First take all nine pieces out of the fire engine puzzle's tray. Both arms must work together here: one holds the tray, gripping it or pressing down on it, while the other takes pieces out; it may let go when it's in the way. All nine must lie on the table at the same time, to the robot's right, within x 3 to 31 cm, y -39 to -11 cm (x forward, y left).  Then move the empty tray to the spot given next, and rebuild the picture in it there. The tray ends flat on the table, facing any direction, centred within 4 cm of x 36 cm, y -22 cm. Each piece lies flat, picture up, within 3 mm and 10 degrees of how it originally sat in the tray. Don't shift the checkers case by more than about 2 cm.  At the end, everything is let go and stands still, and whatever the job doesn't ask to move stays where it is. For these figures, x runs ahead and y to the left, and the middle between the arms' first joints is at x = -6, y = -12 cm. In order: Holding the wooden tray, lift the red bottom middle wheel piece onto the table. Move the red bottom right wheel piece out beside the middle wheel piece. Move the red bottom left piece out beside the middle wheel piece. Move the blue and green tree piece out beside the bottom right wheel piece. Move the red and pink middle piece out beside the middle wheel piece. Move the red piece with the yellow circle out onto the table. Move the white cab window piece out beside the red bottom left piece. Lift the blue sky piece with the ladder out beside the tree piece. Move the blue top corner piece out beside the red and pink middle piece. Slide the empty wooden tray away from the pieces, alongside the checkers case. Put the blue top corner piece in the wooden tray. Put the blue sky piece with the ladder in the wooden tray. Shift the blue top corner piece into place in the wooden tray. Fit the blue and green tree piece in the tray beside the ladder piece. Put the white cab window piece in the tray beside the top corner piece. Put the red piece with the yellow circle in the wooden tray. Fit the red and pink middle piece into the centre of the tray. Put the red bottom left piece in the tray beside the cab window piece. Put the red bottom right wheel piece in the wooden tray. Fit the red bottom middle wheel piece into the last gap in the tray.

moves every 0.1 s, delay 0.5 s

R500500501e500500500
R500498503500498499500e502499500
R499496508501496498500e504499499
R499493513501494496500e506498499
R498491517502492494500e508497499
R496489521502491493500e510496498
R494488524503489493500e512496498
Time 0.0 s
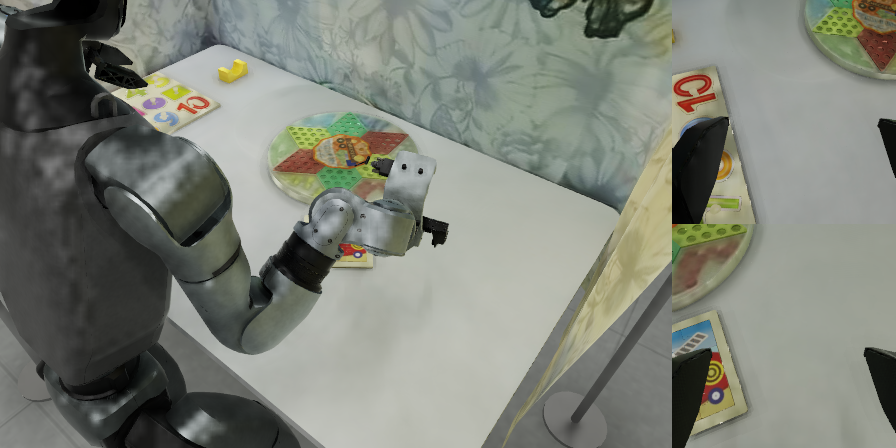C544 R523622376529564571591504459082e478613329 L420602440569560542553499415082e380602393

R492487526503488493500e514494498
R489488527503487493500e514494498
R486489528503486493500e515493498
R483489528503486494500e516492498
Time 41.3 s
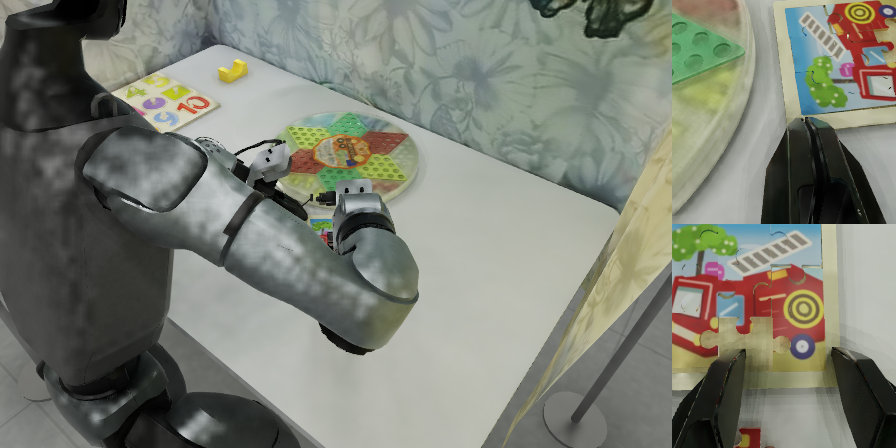C544 R505641379505583556600494499045e506585314 L487643399581558494491502400000e409618384

R491505497498499504500 L495507499
R491505497498499504500 L495507500
R491505497498499504500 L495507500
R491505497498499504494 L495507500
R491505497498499504494 L495507500
R491505496498499504500 L495507500
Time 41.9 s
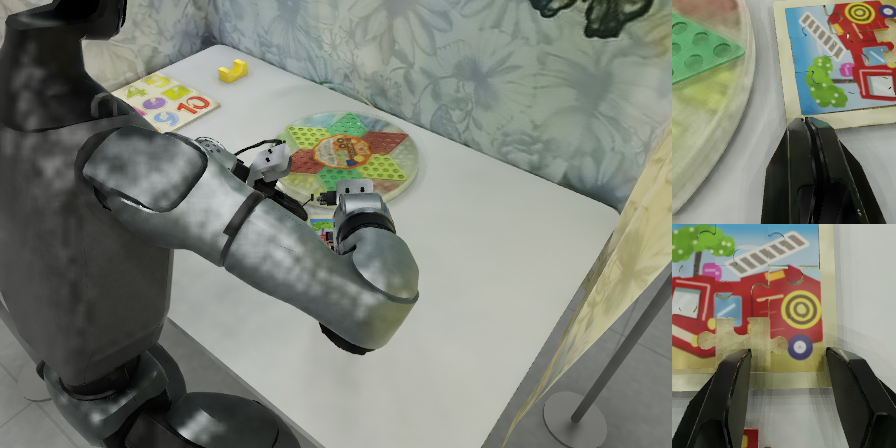C544 R506641379505583556600494499039e506585314 L487643399581558494491502400000e409618384

R492505496498499503500 L495507500
R493505496498500503500 L495507500
R493505496498500502500 L495507500
R494504496 L495507500
R495503497 L495507500
R495503497499500502490 L495507499
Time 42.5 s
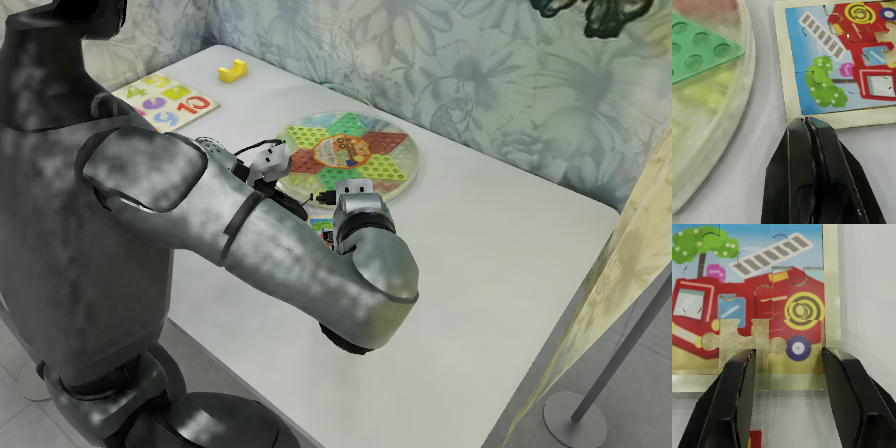C544 R505641379504583556600495499034e506585314 L487643399581558494491502400000e409618384

R495503498499499502490 L495507500
R497503498499500501494 L495507500
R498503497 L495507500
R498503497 L495507499
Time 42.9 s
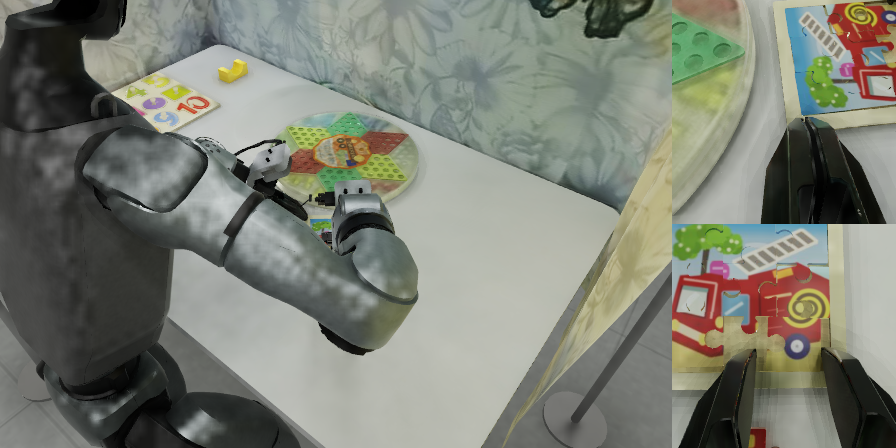C544 R505641379504583556600496499034e506585314 L487643399581558494491502400000e409618384

R498503497 L495507500
R498503497499500501506 L495507500
R498503497 L495507500
R498503497 L495507500
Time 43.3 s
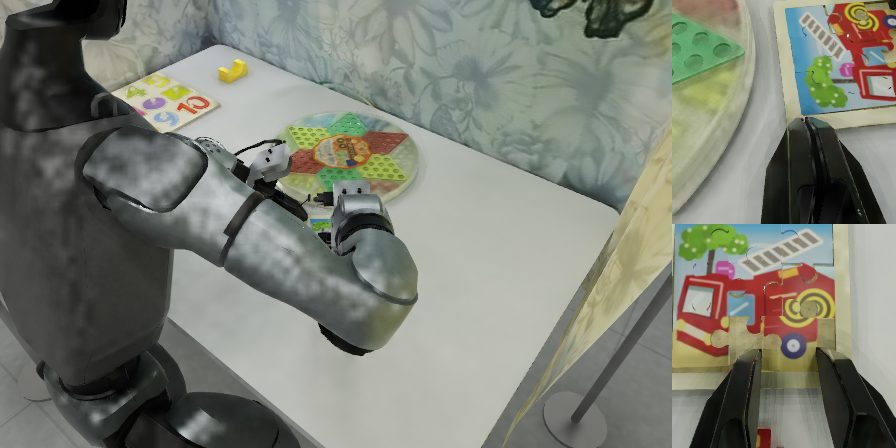C544 R504641379503583556600497500028e506585314 L487643399581558494491502400000e409618384

R498503497 L495507500
R498503497 L495507500
R498503497 L495507500
R498503497 L495507500
R498503497 L495507500
R498503497 L495507500
R498503497 L495507500
R499501499 L495507500
R501499500 L495507500
R501496500 L495507500
R500494500 L495507500
R500491500 L495507500
R501489501 L495507500
R505487495 L495507500499499503500
R508486488 L495507500
R512491478502502500500 L495507500
R512495473503503500500 L495507500
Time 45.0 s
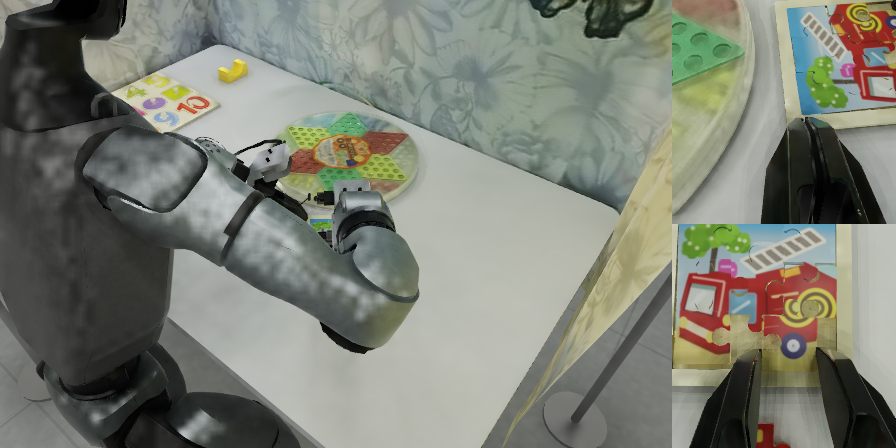C544 R503641378501584554600499500028e506584314 L487643399581558494491502400000e409618384

R511496479503503499500 L495507500
R510498488504501498500 L495507500
R510503491504500498500 L495507500
R509506494503500498500 L495507500
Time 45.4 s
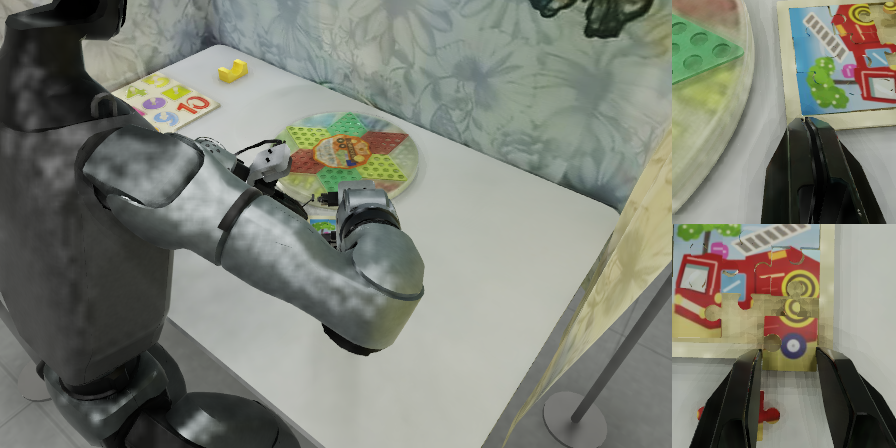C544 R506639372502585552600498499028e506580310 L487643399581558494491502400000e409618384

R507505499502500498500 L495507500
R504504501 L495507500
R502504500 L495507500
R502501501501499498514 L495507500
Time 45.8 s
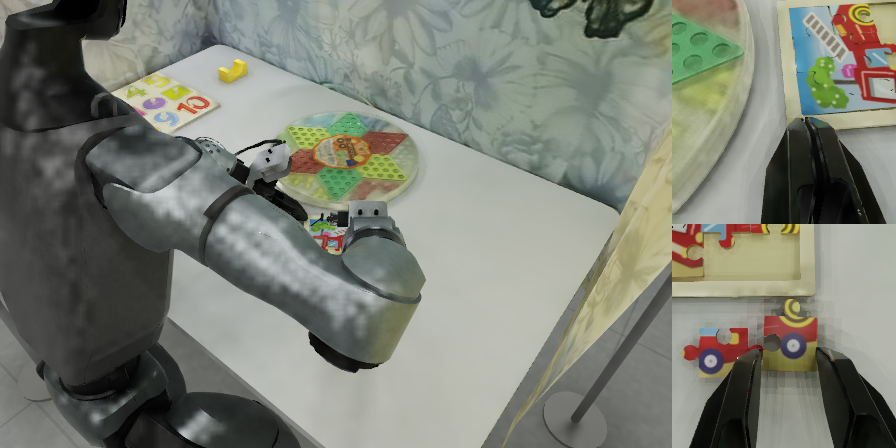C544 R508640364502585553600500495028e504575305 L487643399581558494491502400000e409618384

R502500502501499498511 L495507500
R502499501501500499505 L495507500
L495507500
R502499501 L495507500
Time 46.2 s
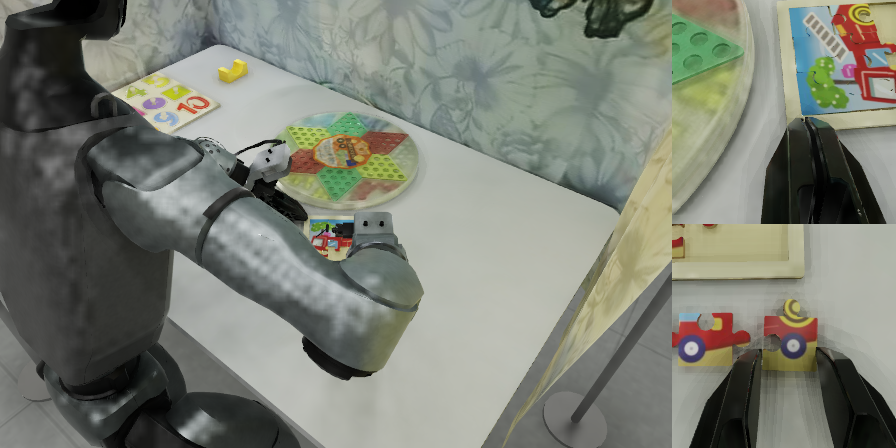C544 R510642363503584554600499495028e504576304 L487643399581558494491502400000e409618384

R502499501 L495507500
R502495501 L495507500
R502491501 L495507500
R496486509500500499506 L495507500
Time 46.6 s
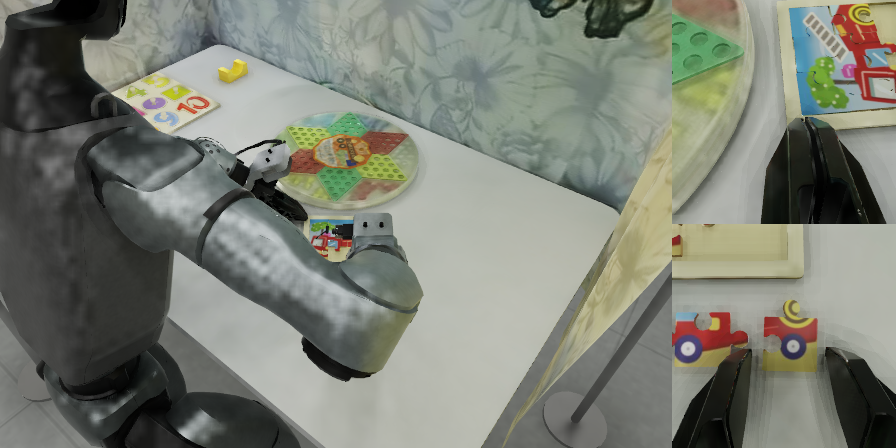C544 R510642363503584554600499496039e504576304 L487643399581558494491502400000e409618384

R491483517500500500506 L495507500
R484489526500499500500 L495507500
R479496531501498500500 L495507500
R484501521 L495507500
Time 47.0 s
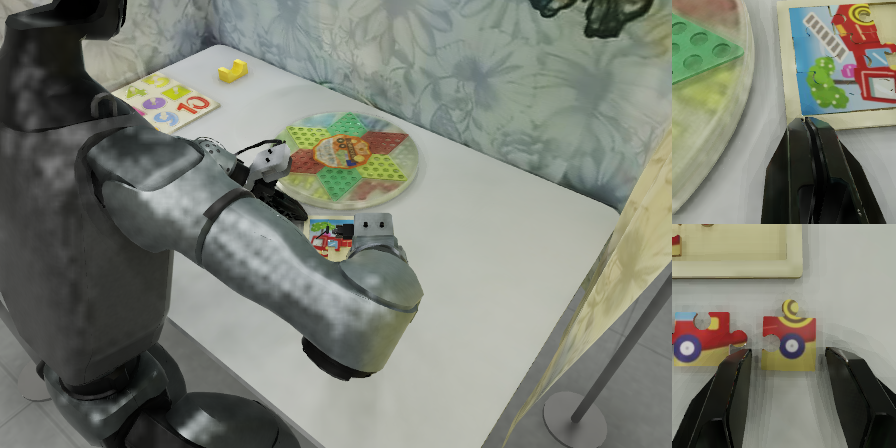C544 R510641363504584554600498496039e504576304 L487643399581558494491502400000e409618384

R485503518 L495507500
R484503525499499500500 L495507500
R485501521 L495507500
R492507512 L495507500
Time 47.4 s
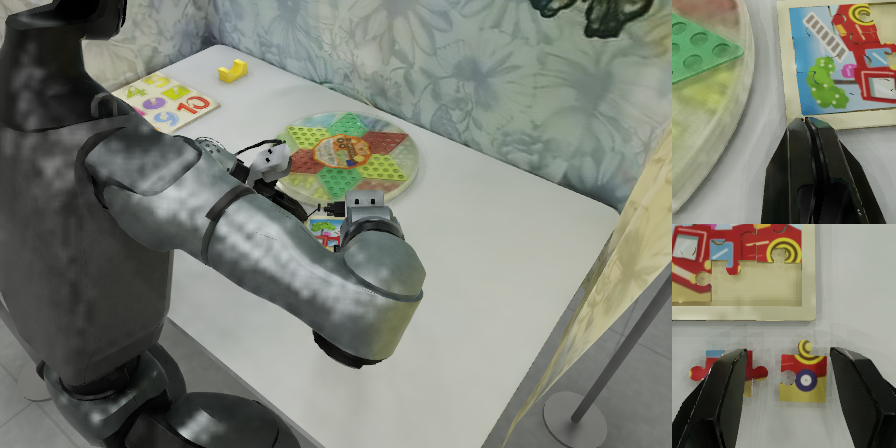C544 R505637372503583556600498498044e506578308 L487643399581558494491502400000e409618384

R493510511 L495507500
R494510509 L495507500
R500508501 L495507500499499503500
R503504497 L495507500
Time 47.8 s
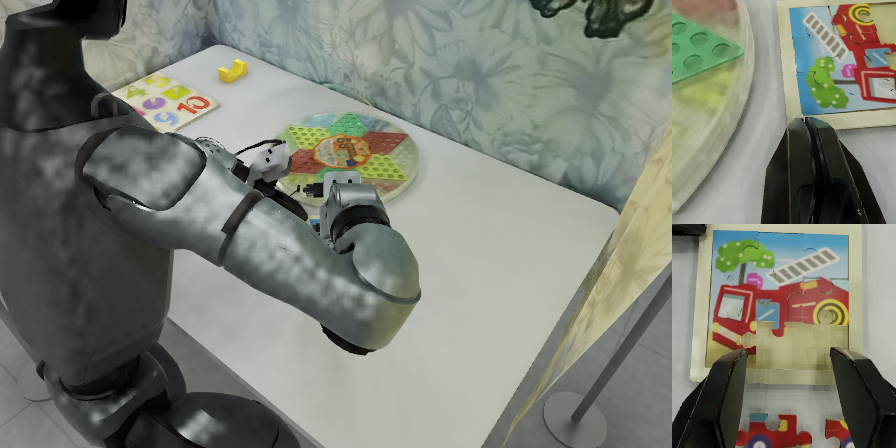C544 R499637380501583555600499500044e506584314 L487643399581558494491502400000e409618384

R502502495 L495507500
R502502493 L495507500
R502502491 L495507500
R502502492 L495507500
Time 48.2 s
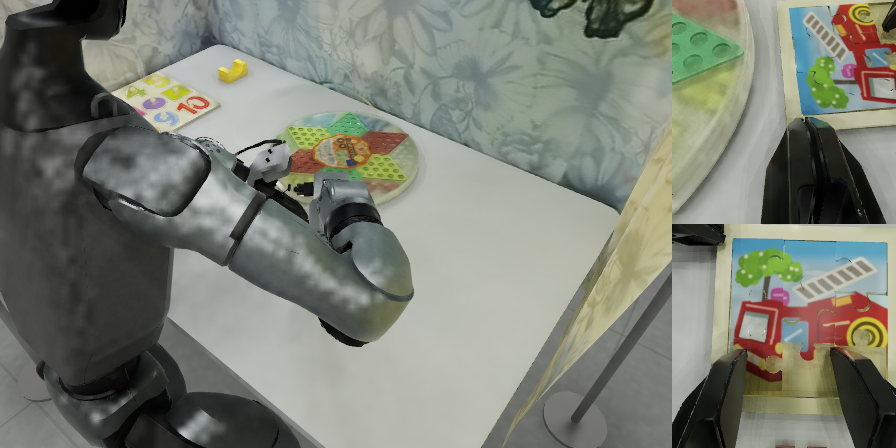C544 R496641382500584554600500500044e506588318 L487643399581558494491502400000e409618384

R502502492 L495507500
R501498495 L495507500
R499494497 L495507500
R495495498 L495507500
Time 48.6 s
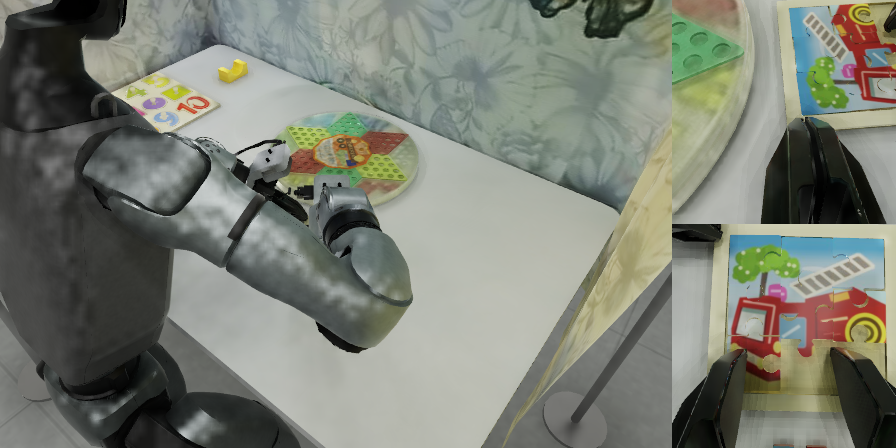C544 R496641381501583556600500499044e506588316 L487643399581558494491502400000e409618384

R493495500 L495507500
R492496503 L495507500
R491497503 L495507500
R490498502 L495507500
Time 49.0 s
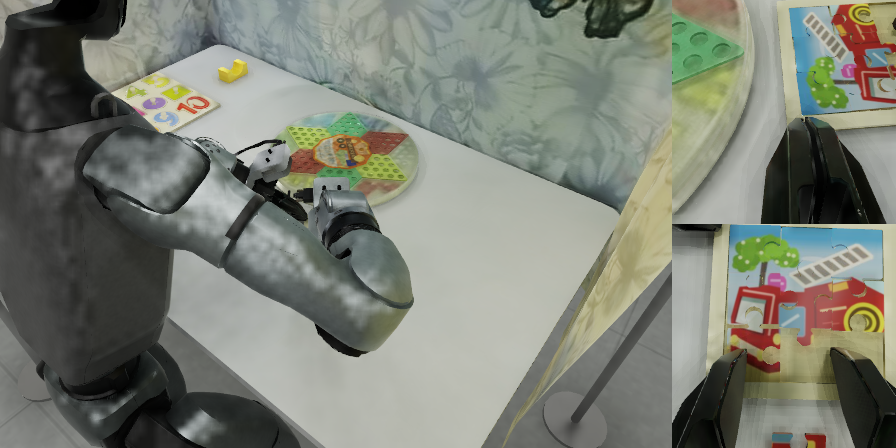C544 R496641379501584554600498500044e506587315 L487643399581558494491502400000e409618384

R492498501 L495507500
R494498502 L495507500
R496498502 L495507500
R497498502 L495507500
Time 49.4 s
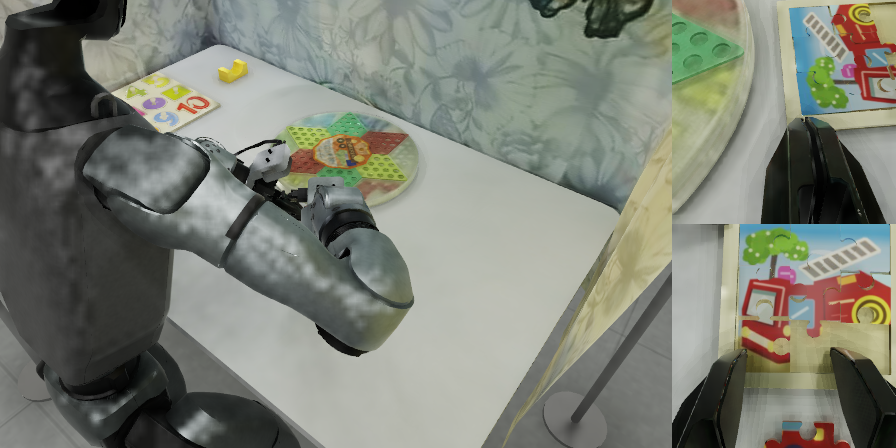C544 R494640379502584554600498500044e506587315 L487643399581558494491502400000e409618384

R498498502 L495507500
R498498502 L495507500
R498498502 L495507500
R498498502 L495507500
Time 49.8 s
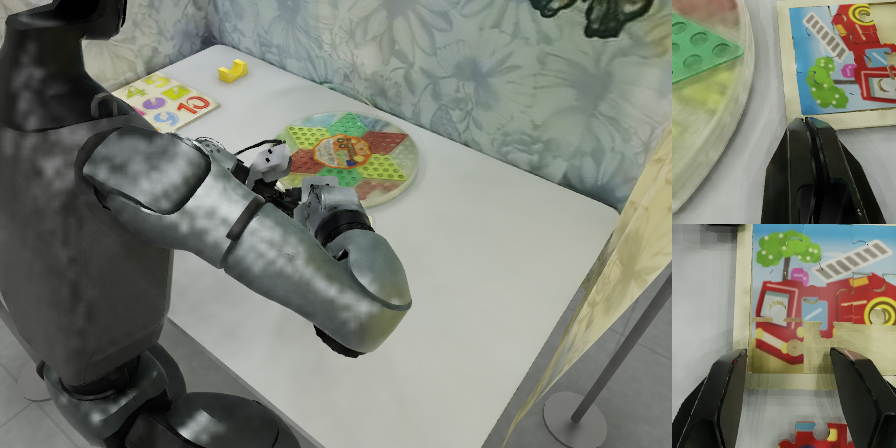C544 R493640379502584554600498500044e505588315 L487643399581558494491502400000e409618384

R498498502 L495507500
R498498502 L495507500
R498499502 L495507500
R499499502 L495507500
L495507500
L495507500
L495507500
R499501500500501500500 L495507500
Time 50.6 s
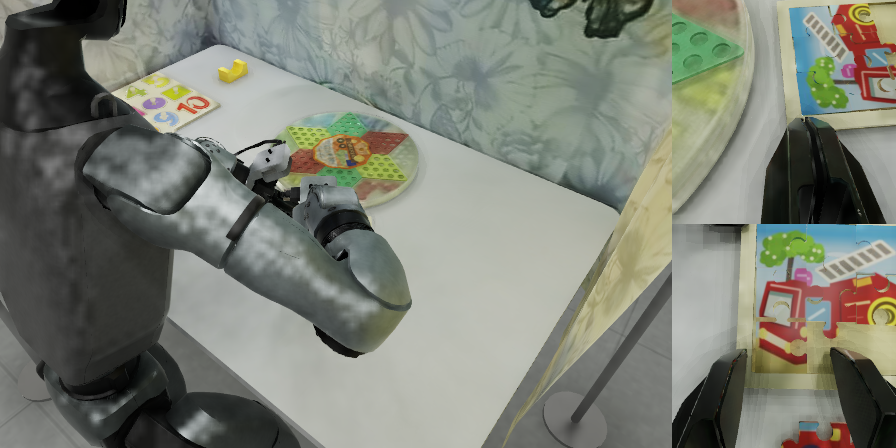C544 R492640379502584554600498500044e505588315 L487643399581558494491502400000e409618384

R499503499500504500500 L495507500
R499505497500503500500 L495507500
R499506495 L495507500
R503503497 L495507500
R507503497 L495507500
R509503497 L495507500
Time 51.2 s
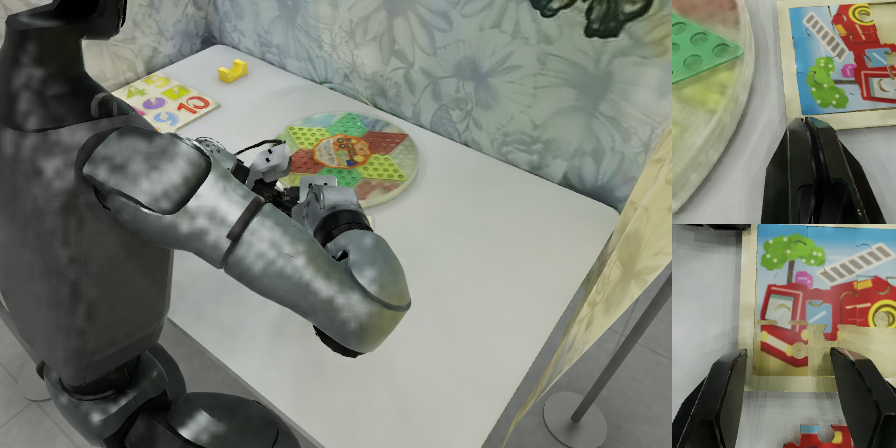C544 R492640379503584554600498498044e505588315 L487643399581558494491502400000e409618384

R511503497 L495507500
R509503497499501497494 L495507500
R508504497498501497494 L495507500
R507504497498501497491 L495507500
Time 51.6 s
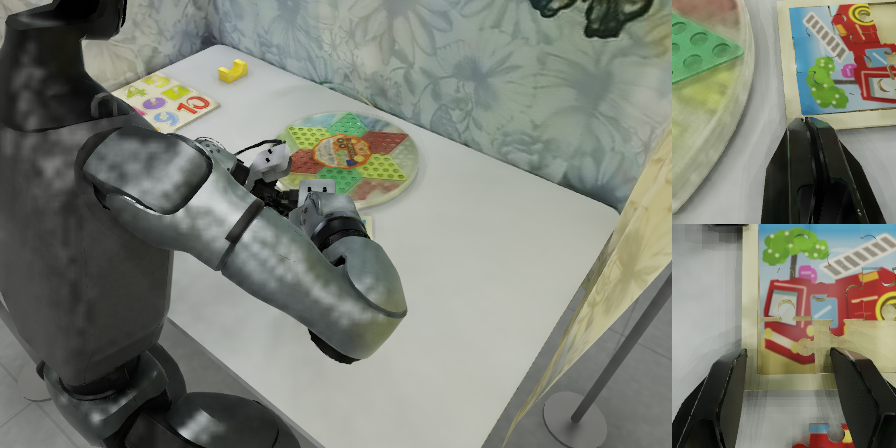C544 R492641379502583555600500497044e504589314 L487643399581558494491502400000e409618384

R505504496498500498494 L495507500
R504503497 L495507500
R503503497 L495507500
R503503497 L495507500
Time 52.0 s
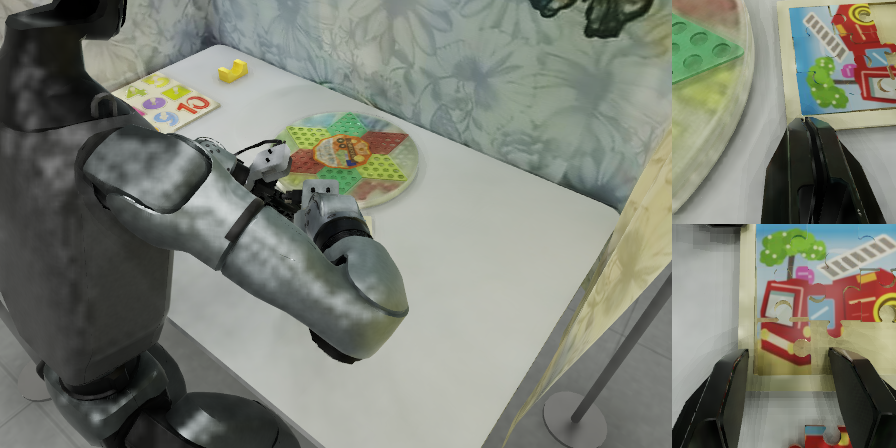C544 R493641379501583556600500497039e505589314 L487643399581558494491502400000e409618384

R503503497 L495507500
R503503497 L495507500
R503503497 L495507500
R503503497499500498490 L495507500
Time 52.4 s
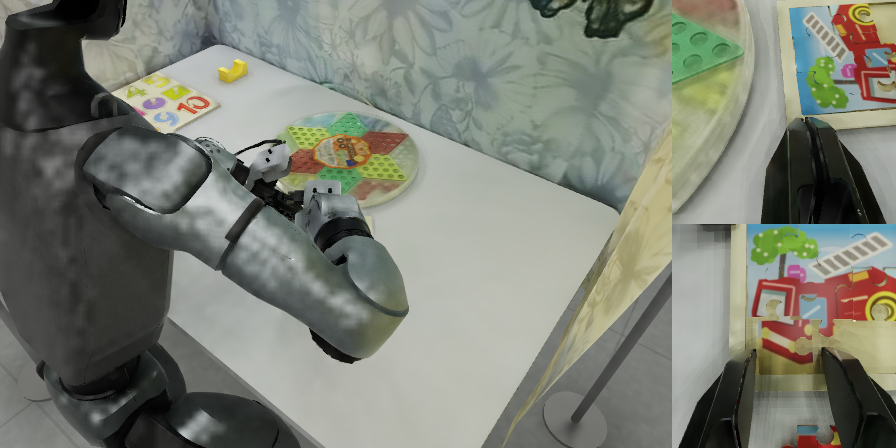C544 R493641379502583555600499497034e505589314 L487643399581558494491502400000e409618384

R503503497499500498490 L495507500
R501502497499500499494 L495507500
R500502497 L495507500
R500502497 L495507500
R500502496 L495507500
R500502497499500500506 L495507500
R500502497 L495507500
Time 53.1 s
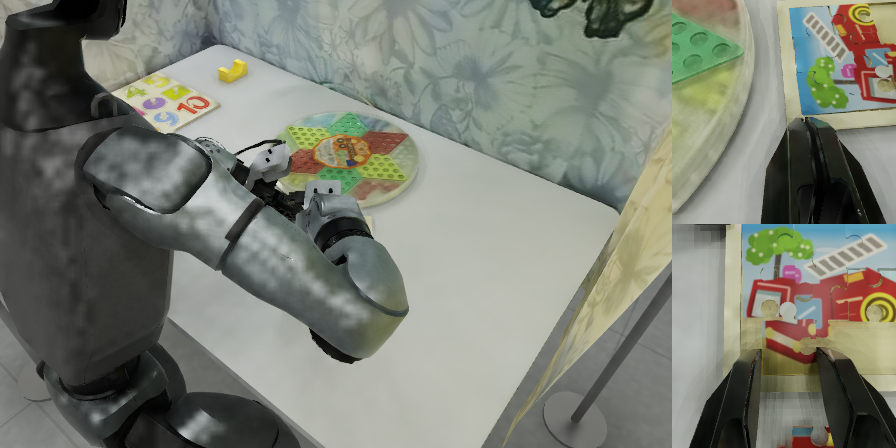C544 R494641379504583556600498497028e505589314 L487643399581558494491502400000e409618384

R500502497 L495507500
R500502497 L495507500
R500502496 L495507500
R500502497 L495507500
R500502497 L495507500
R500502497 L495507500
R500502497 L495507500
R500502497 L495507500
R500502497 L495507500
R500502497 L495507500
R500502497 L495507500
R500502497 L495507500
R500502497 L495507500
R500502497 L495507500
R500502497 L495507500
R500502497 L495507500
R500502497 L495507500
R500502497 L495507500
R500502497 L495507500
R500502497 L495507500
R500501499 L495507500
R500499500 L495507500
R500497500 L495507500
R500494500 L495507500
R500491500 L495507500
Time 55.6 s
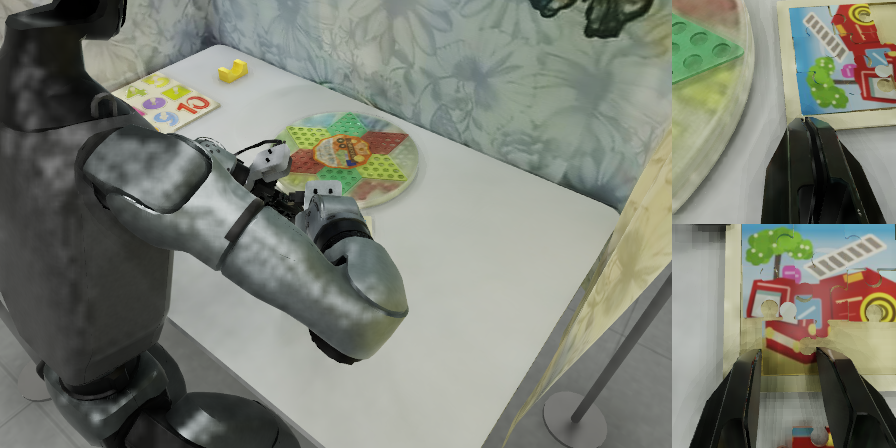C544 R494641379504583556600498496028e505589314 L487643399581558494491502400000e409618384

R500489501 L495507500499499503500
R497488495 L495507501499499503500
R493487490 L495507501499499503500
R485487484503501501500 L495507501499499503500
R480491479504501501500 L495507501499499503500
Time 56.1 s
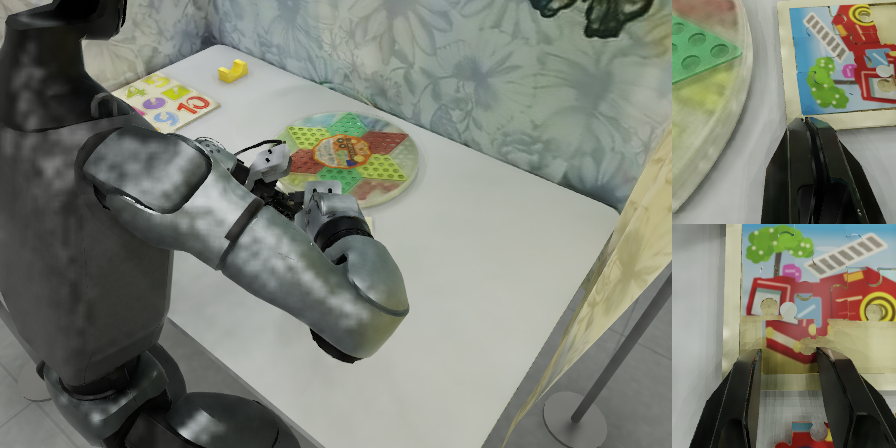C544 R494641378504584554600498497028e505588314 L487643399581558493490502400000e409618384

R483493483504500501500 L495507501500499503500
R488496492506500500500 L495507501500499503500
R492501496506500499500 L495507501
R494504499504500500500 L495507502499499503500
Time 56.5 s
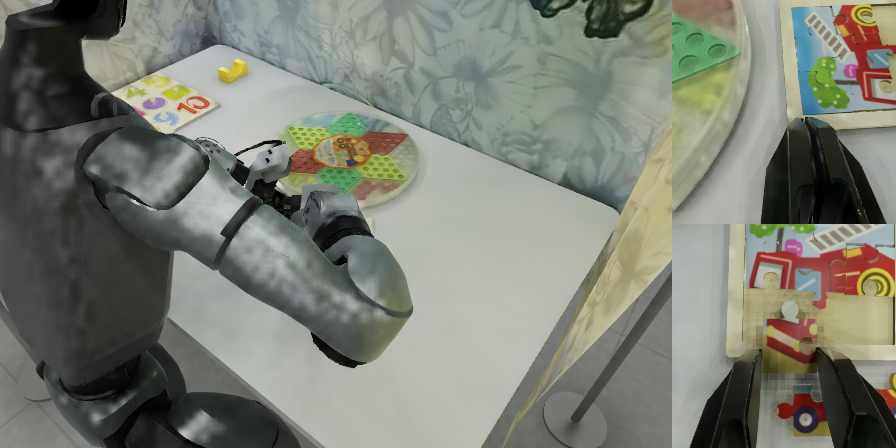C544 R492639372505586551600496497028e504585310 L487643399581558493490501400000e409618384

R497503503503499500500 L495507502499499503500
R499502505503500500500 L495507501499499503500
R499501505503500500500 L495507501
R499499505503500501514 L495507501
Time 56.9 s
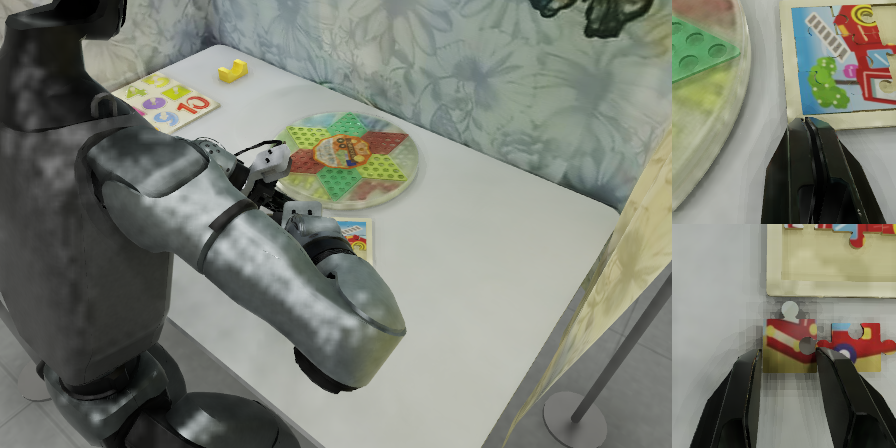C544 R487640364504585552600498495028e502582304 L487643399581558493490501400000e409618384

R498499504502500501511 L495507501
R498499504502500501505 L495507501
R498499504 L495507501
R498498503 L495507501
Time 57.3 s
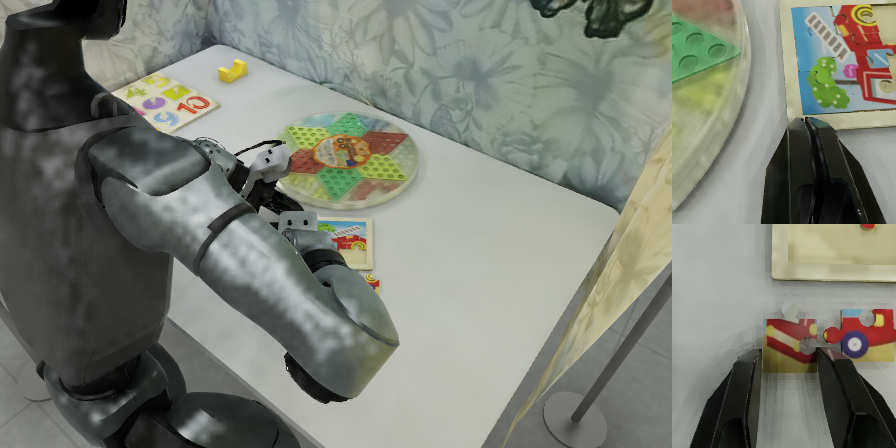C544 R487642363505585553600497496028e501583303 L487643399581558493490501400000e409618384

R498498503 L495507501
R498494503 L495507501
R498491503 L495507501
R501485512502501501471 L495507501
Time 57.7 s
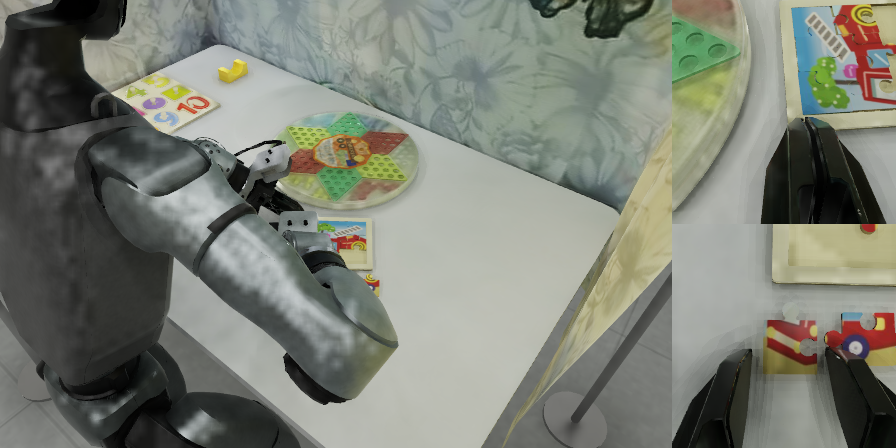C544 R487642363505584553600497496038e501583303 L487643399581558493490501400000e409618384

R504481522502501502471 L495507501
R508486533502500502485 L495507501
R509494537 L496507501
R510500534 L495507501
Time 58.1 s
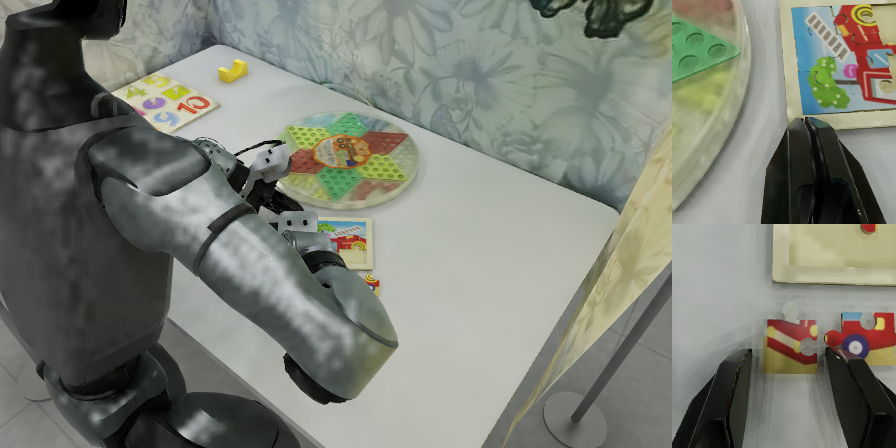C544 R487641363505585553600496497038e502583304 L487643399581558493490501400000e409618384

R511502533 L496506501
R512501535 L496506501
R512500535 L495506501
R512500535 L496506501
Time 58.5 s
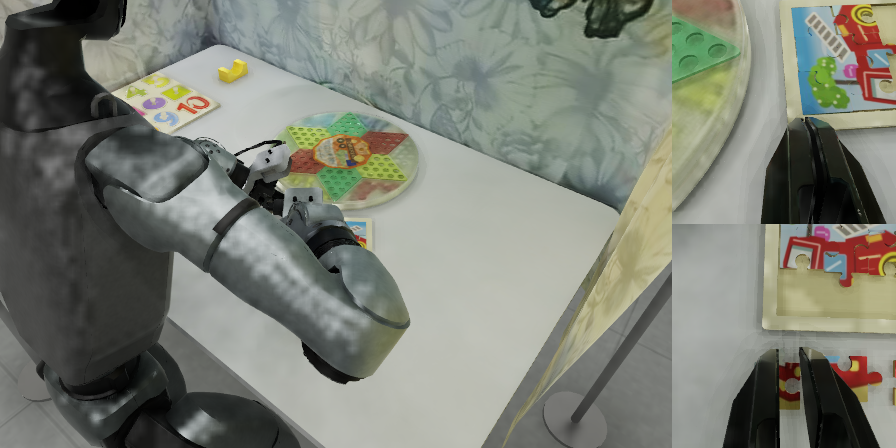C544 R490637373505583555600496498010e504585310 L487643399581558493490501400000e409618384

R513499538 L496506501
R514498538 L495507501500499503500
R513502531 L495507501
R510506526 L495507501500499503500
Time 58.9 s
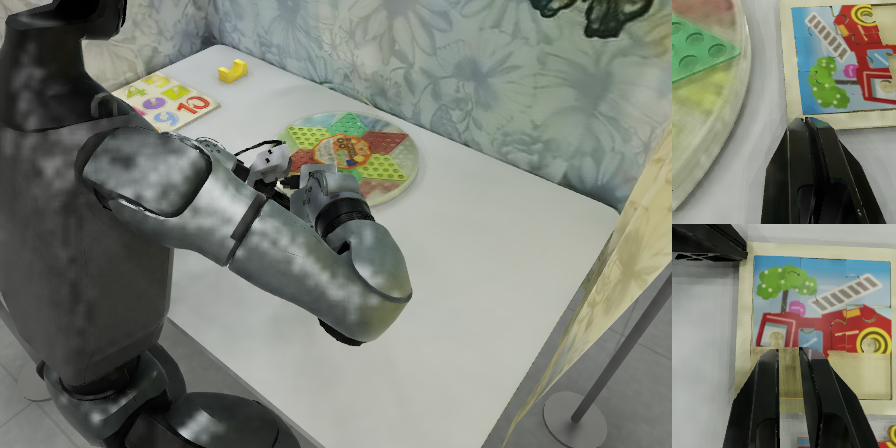C544 R494638385504584554600497497010e506589321 L487643399581558493490501400000e409618384

R507506517 L495507502499499503500
R504503510503500499500 L495507502499499503500
R501503500 L495507501499499503500
R500504494 L495507500499499503500
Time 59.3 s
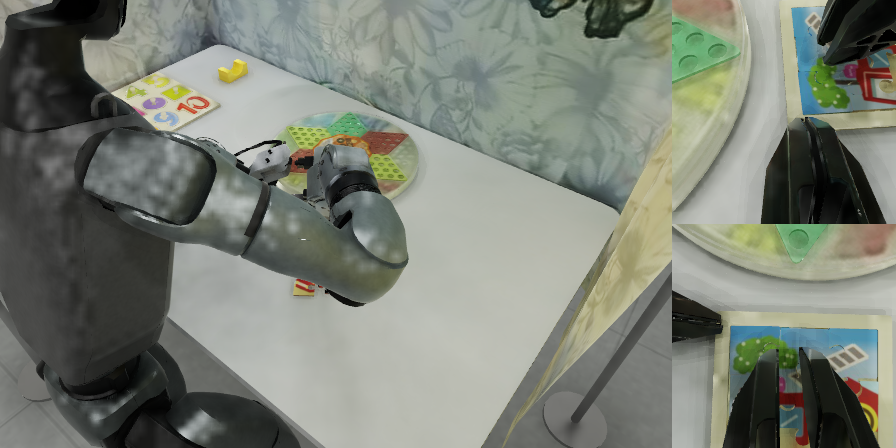C544 R497639396503585552600498497010e506591331 L487643399581558493490501400000e409618384

R500504490 L495507500499499503500
R500504487 L495507501499499503500
R500504485 L495507500499499503500
R500504484 L495507500499499503500
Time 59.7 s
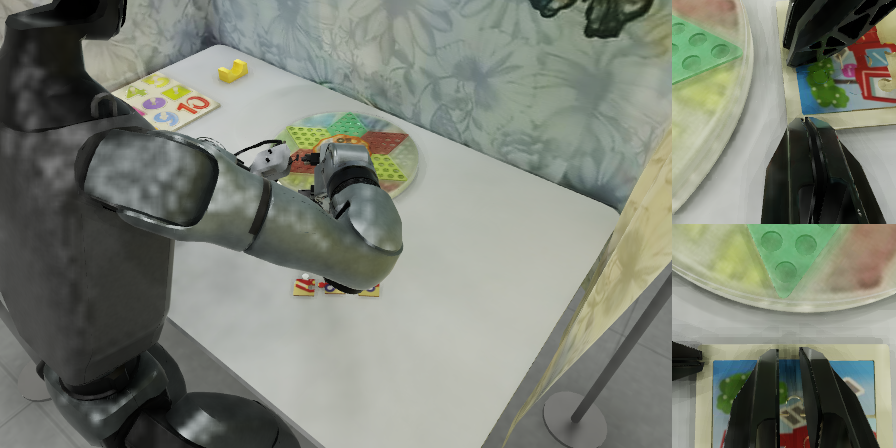C544 R498641399503583555600499497010e505591334 L487643399581558493491502400000e409618384

R500504484 L495507500499499503500
R499503484 L495507500499499503500
R500498488 L495507500499499503500
R500492493 L495507500499499503500
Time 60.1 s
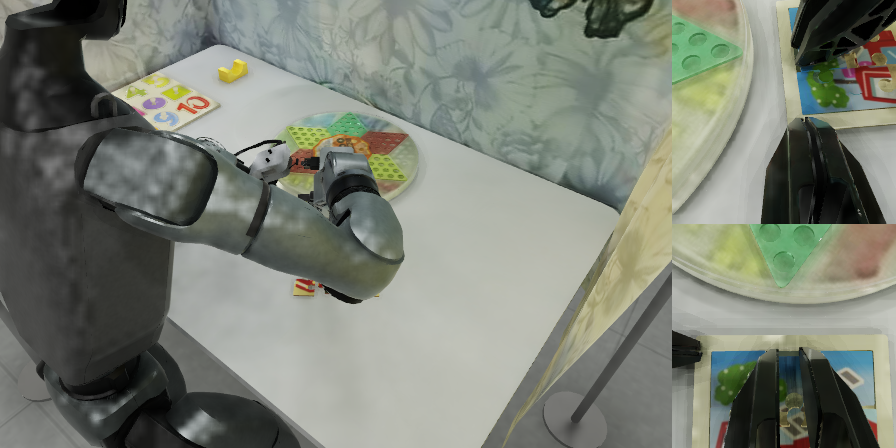C544 R498641397503582557600498497010e506591331 L487643399581558493491502400000e409618384

R499492489499501501533 L495507500
R499491487501501501533 L495507500499499503500
R499490490503500501519 L495507500499499503500
R500492494 L495507500499499503500
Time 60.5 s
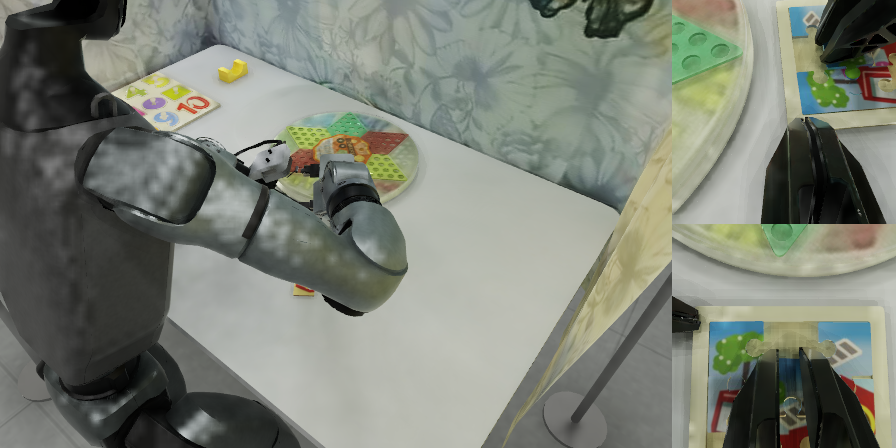C544 R499641393504583556600497497010e506590327 L487643399581558493491502400000e409618384

R497493498503500501500 L495507500499499503500
R498493499504500501500 L495507500499499503500
R499494499504500501500 L495507500
R500493501504500501500 L495507500499499503500
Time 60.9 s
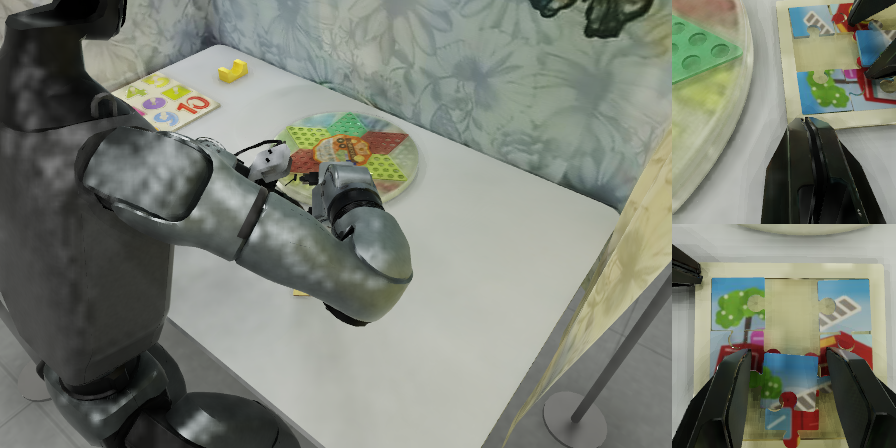C544 R499641386505585552600496497041e507589323 L487643399581558493491502400000e409618384

R500492503505500500500 L495507500499499503500
R501493502504500500500 L495507500499499503500
R501493503504500500500 L495507500499499503500
R502493505504500500500 L495507500499499503500
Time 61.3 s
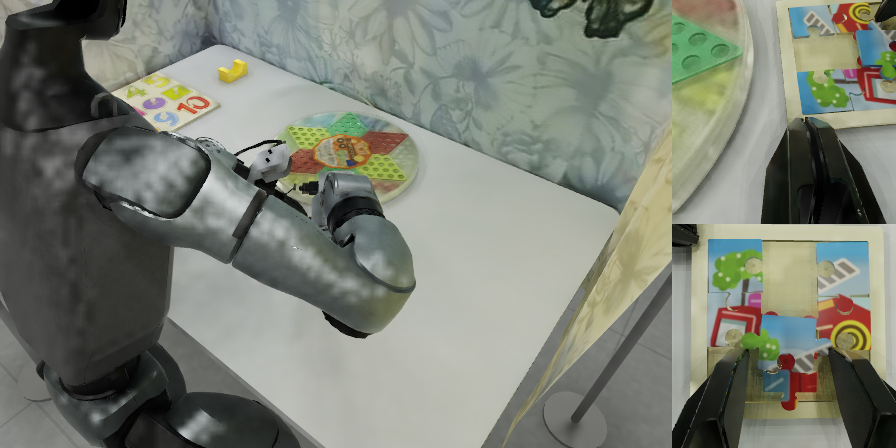C544 R499641381504586551600497497042e507587319 L487643399581558493491502400000e409618384

R502493507504500499500 L495507500499499503500
R502493508504501499500 L495507500499499503500
R502493508504501499500 L495507500499499503500
R501494508504500500500 L495507500499499503500
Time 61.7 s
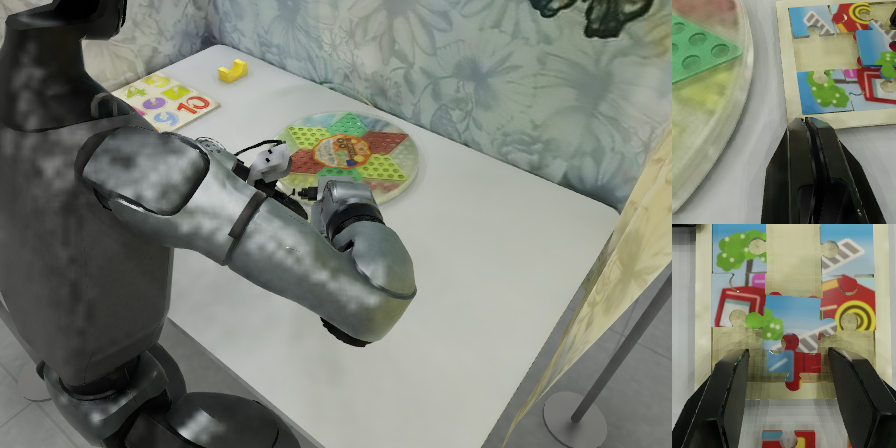C544 R498641379503586551600498497042e506587317 L487643399581558493491502400000e409618384

R501493508504500500500 L495507500499499503500
R501493508504500500500 L495507500499499503500
R501494508503500500500 L495507500499499503500
R502493508504500500500 L495507500499499503500
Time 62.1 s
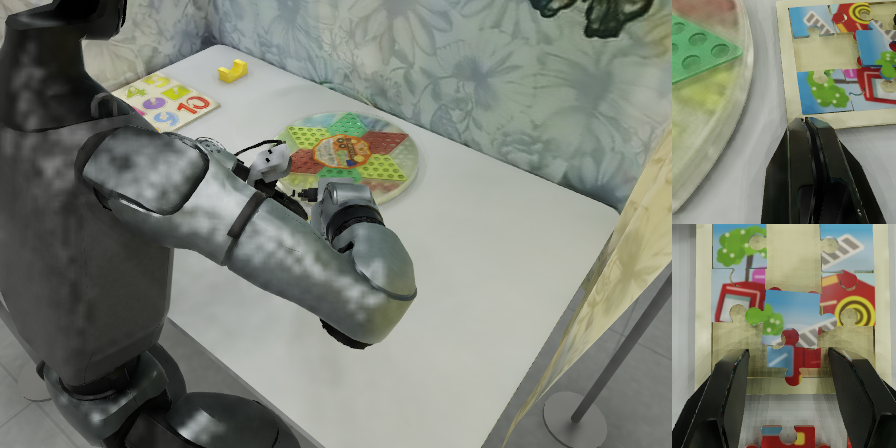C544 R498641379503586551600498497042e506586316 L487643399581558493491502400000e409618384

R502493508504501500500 L495507500499499503500
R502493508504501499500 L495507500499499503500
R502493508503501499500 L495507500499499503500
R501493508503500500500 L495507500499499503500
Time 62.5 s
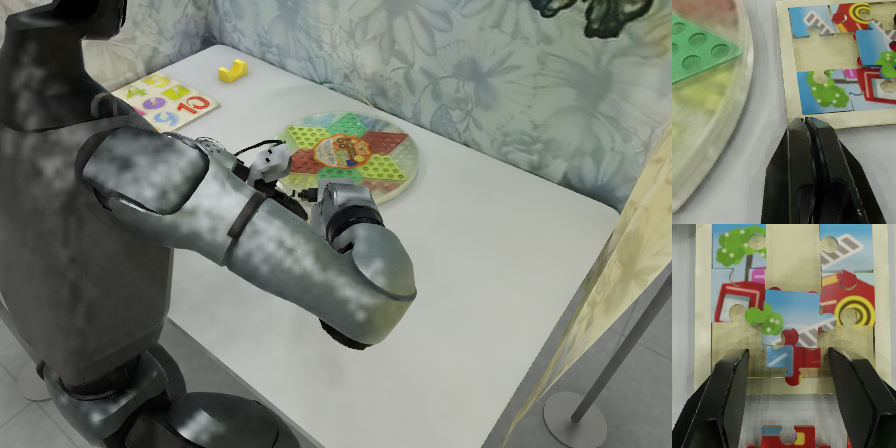C544 R498641379503586552600498497042e506586316 L487643399581558493491502400000e409618384

R500494508504500500500 L495507500499499503500
R500493509504500500500 L495507500499499503500
R500493509504500500500 L495507500499499503500
R500493508504500500500 L495507500499499503500
R500493509504500500500 L495507500499499503500
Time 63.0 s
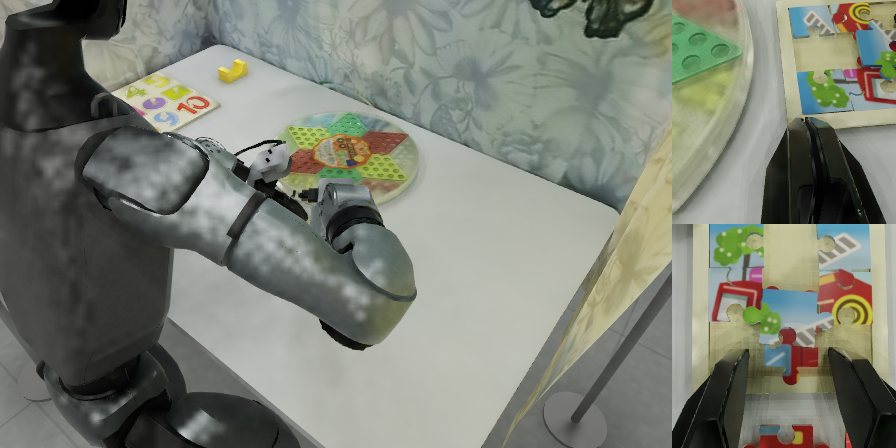C544 R499641379504586551600497497042e506586316 L487643399581558493491502400000e409618384

R501493509504500500500 L495507500
R501493509504500500500 L495507500499499503500
R501493509504500500500 L495507500499499503500
R502493509504500500500 L495507500499499503500
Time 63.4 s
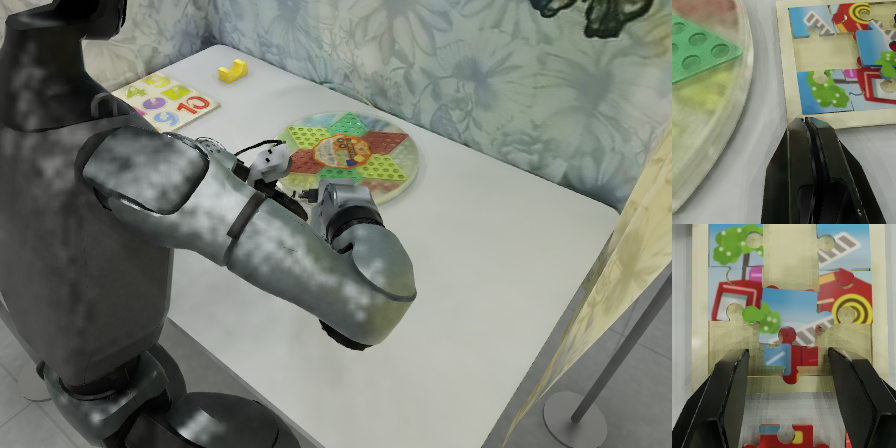C544 R498641379504586552600498497042e506586316 L487643399581558493491502400000e409618384

R502493509504500500500 L495507500499499503500
R502493509503500500500 L495507500499499503500
R502493508503501499500 L495507500499499503500
R502494508503501499500 L495507500499499503500
R501493509504500500500 L495507500499499503500
R499493509504500501500 L495507500499499503500
R500493509504500501500 L495507500499499503500
R500493509504500500500 L495507500499499503500
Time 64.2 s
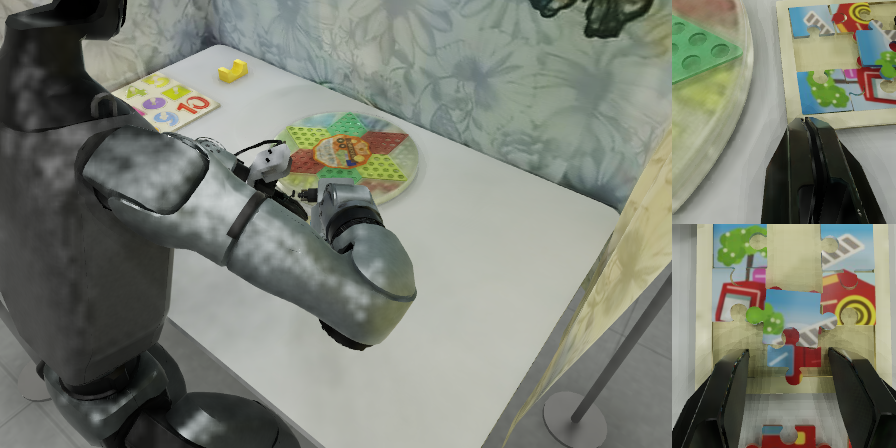C544 R498641379503586551600498497042e506586316 L487643399581558493491502400000e409618384

R500493509504500500500 L495507500499499503500
R501493508504501500500 L495507500499499503500
R500493508504500500500 L495507500499499503500
R501489509504500500500 L495507500499499503500
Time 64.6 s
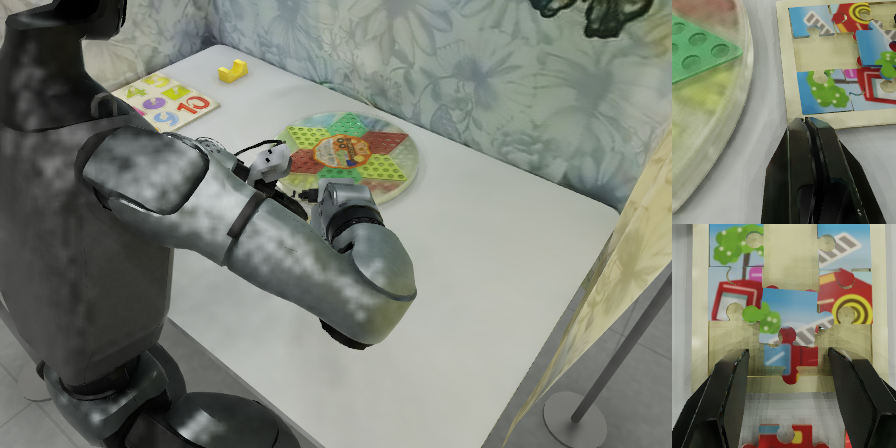C544 R499641379504586551600497497042e506586316 L487643399581558493491502400000e409618384

R502485509504500500500 L495507500499499503500
R502486514504503500500 L495507500499499503500
R501489518504505501500 L495507500499499503500
R500492519503505501500 L495507500499499503500
R502493517503505501500 L495507500499499503500
R501493515503504501500 L495507500499499503500
R501496513503502501500 L495507500499499503500
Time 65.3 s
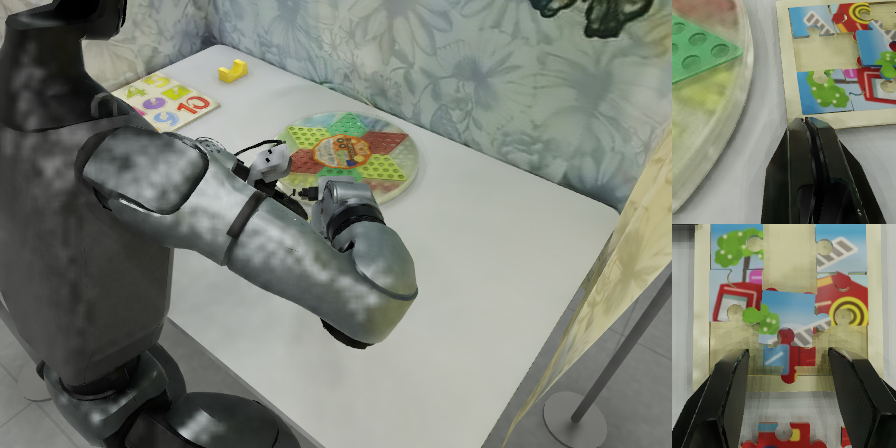C544 R499640379505585552600497497042e506586317 L487643399581558493491502400000e409618384

R500498513504501500500 L495507500499499503500
R501499513504501500500 L495507500499499503500
R501497512504500500500 L495507500
R502496510503500500500 L495507500499499503500
